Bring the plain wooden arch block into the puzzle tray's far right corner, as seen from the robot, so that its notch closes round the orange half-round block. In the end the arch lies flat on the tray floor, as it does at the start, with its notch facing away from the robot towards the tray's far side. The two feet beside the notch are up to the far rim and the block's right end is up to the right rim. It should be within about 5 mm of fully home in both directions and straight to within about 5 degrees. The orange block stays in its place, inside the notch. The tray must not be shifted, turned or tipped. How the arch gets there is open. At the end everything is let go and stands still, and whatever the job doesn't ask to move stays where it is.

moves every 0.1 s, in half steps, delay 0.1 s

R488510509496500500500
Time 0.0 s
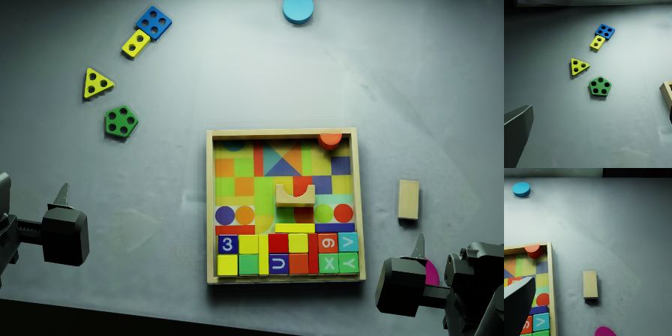C576 R555679272511563577599499486086 L434681291512566575599500484086

R475520516490498501500
R454538529485496503500
R440550537480496503500
R426568546475496504500
R421578550470496504500
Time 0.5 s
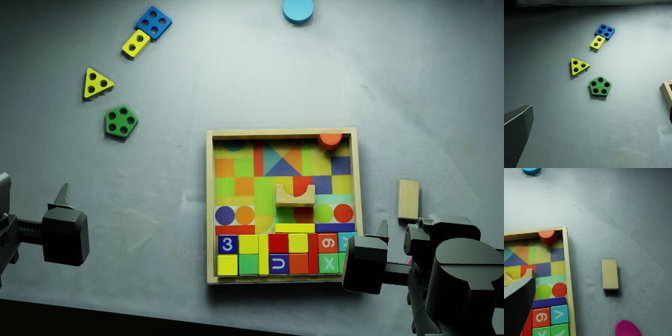C576 R543690279508574566599499489086 L435681291512566575599500484086

R420586552470494504500
R421588550470494504500
R427592548469496503500
R429594545469496503500
R440592537473494503500
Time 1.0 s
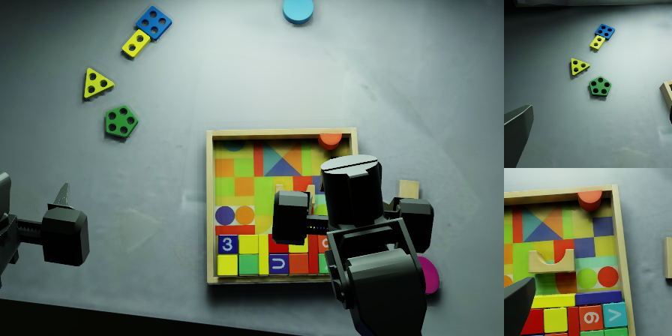C576 R525713291504590544600499493086 L435681291512566575599500484086

R448582531477494503500
R463566525482496504500
R471552518486498501500
R482532511490500501500
R489520508
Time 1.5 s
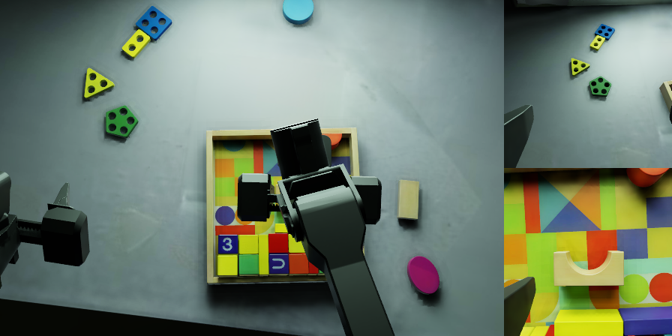C576 R516729296501596529600500496086 L435681291512566575599500484086

R495508504
hold
hold
hold
R494514499
R489530499500498500500
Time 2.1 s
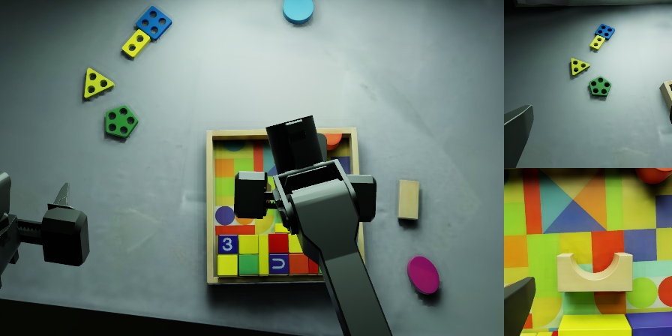C576 R515731296500596529600501496086 L435681291512566575599500484086

R492538498498498499495
R497538498498498499495
R498524499500500500495
R498514499
R500506500500500500490
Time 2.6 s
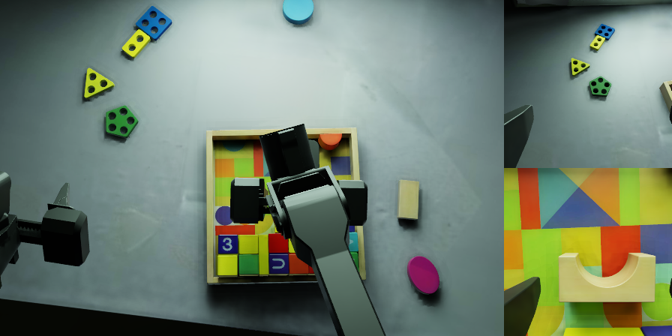C576 R514738296500596528600501497078 L435681291512566575599500484086

R500504500500500500490
R500504500500500500490
R499502497500500500490
R500500500500500500495
R500500500500498500490
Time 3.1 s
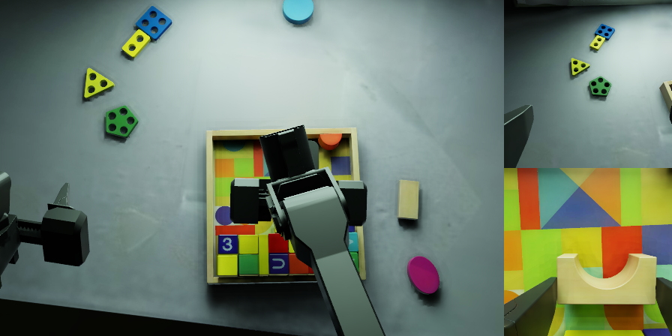C576 R514739296500596529600501497058 L435681291512566575599500484086

R500500500500500500495
R498502499500500500495
R500502500500500500490
R498500499500500500495
R505492503500500500495
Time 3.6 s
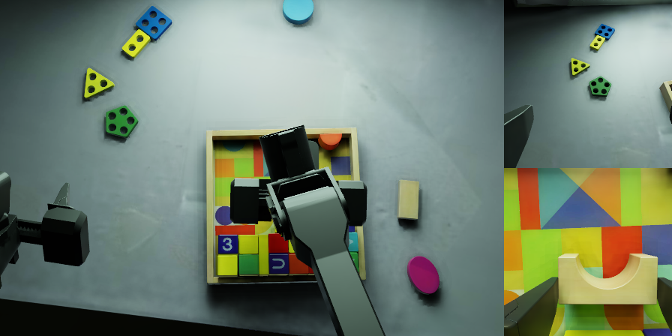C576 R514739296500596529600501497056 L435681291512566575599500484086

R509486508500498500495
R526482526500498500505
R540484539500498500500
R547490547500496500500
R548498550
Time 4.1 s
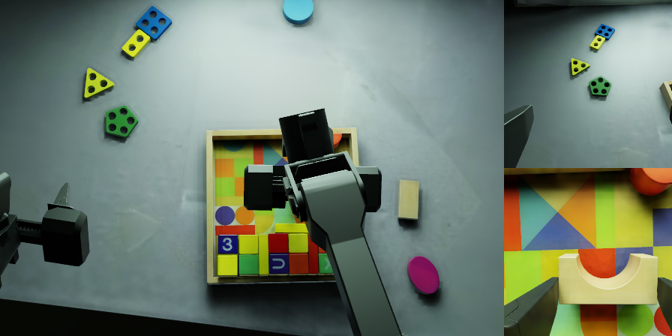C576 R521736303500596528600501498056 L435681291512566575599500484086

R536502546
R528504541502498501500
R517502528
R511502518
R502498508
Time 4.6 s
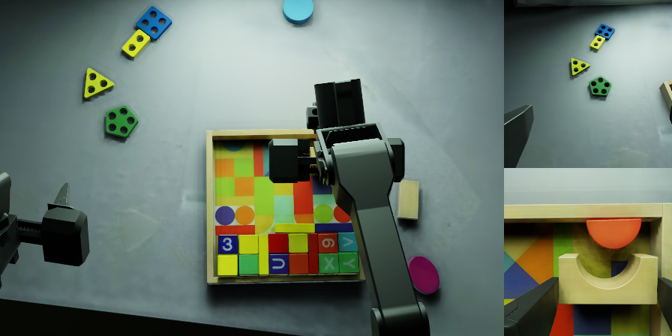C576 R528737311499596528600501499056 L435681291512566575599500484086

hold
hold
hold
R500500504
R501500510500498500500
R503500511
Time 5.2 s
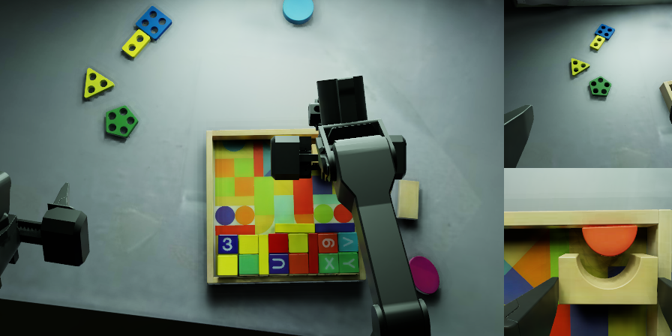C576 R527737312499596528600501500056 L435681291512566575599500484086

R504502509
R502502508502498501500
R502500505
R502500505
R501500507
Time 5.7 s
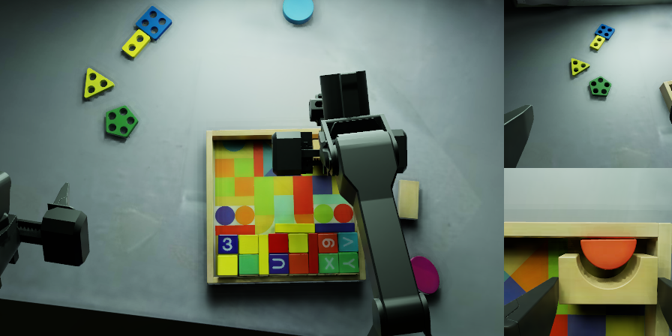C576 R528738314498596529600502501056 L435681291512566575599500484086

R500502509
R501502510
R501500507
R500502504
R500502504
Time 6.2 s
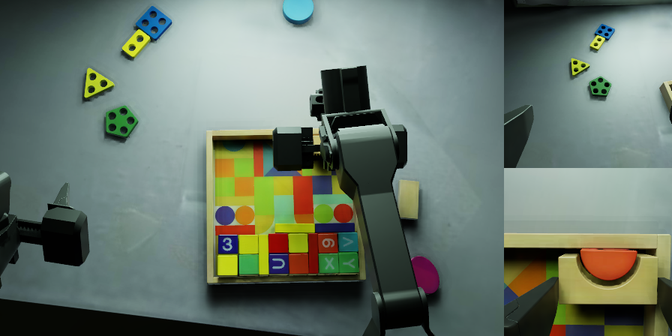C576 R528738315498596529600502501056 L435681291512566575599500484086

hold
hold
hold
hold
R500500500501498498530
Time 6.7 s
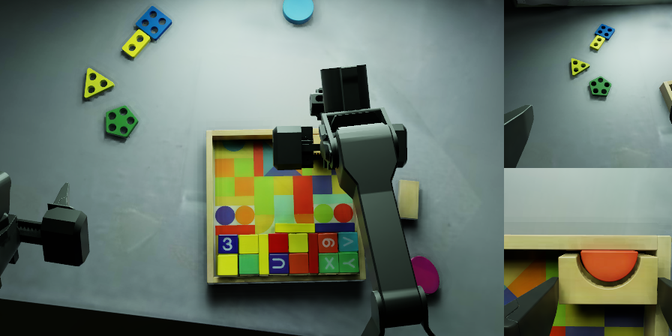C576 R528738316498596529600502501056 L435681291512566575599500484086

R500498500501498498530
R500496500500500500520
R502494501
R502482501503500499500
R500472500
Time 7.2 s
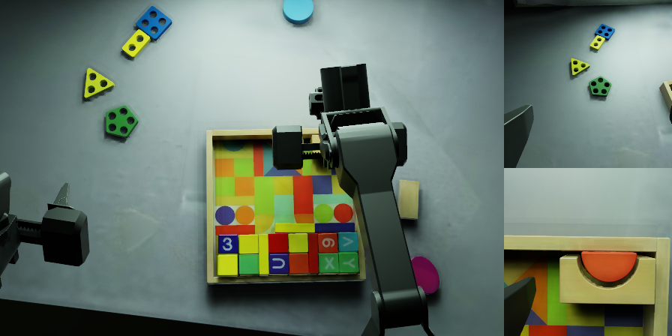C576 R528737316498596529600502502086 L435681291512566575599500484086

R499452497509500500500
R499438493512500500500
R502436485513500501500
R500436479513500501500
R501456478509500500500
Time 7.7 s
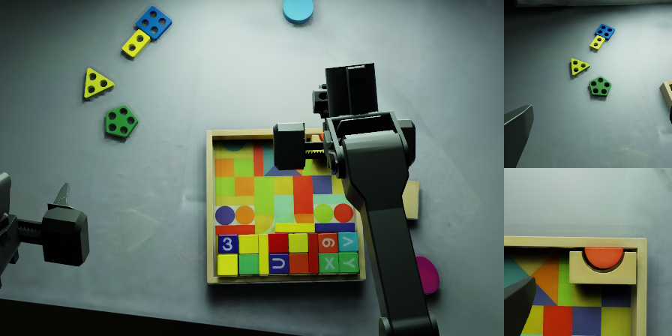C576 R528723313498592538600502502086 L435681291512566575599500484086

R501472482
R500488491
R499496497
hold
hold
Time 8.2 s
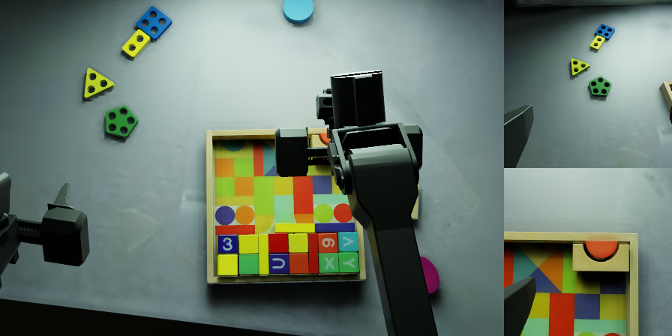C576 R528719312497592540600502502086 L435681291512566575599500484086

hold
hold
hold
hold
hold
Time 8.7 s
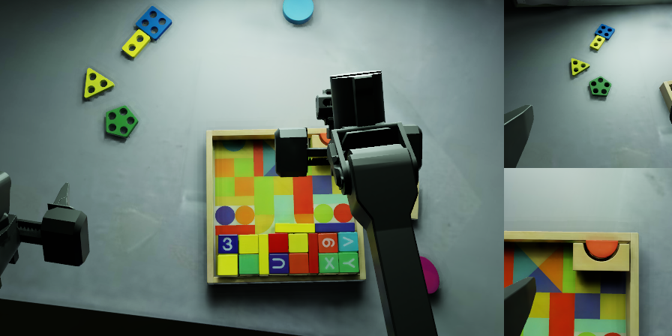C576 R528719311497592540600502502086 L435681291512566575599500484086

hold
hold
hold
hold
hold
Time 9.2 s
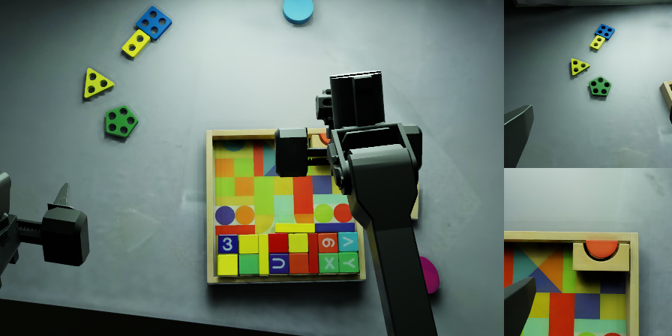C576 R528719311497592540600502502086 L435681291512566575599500484086

done
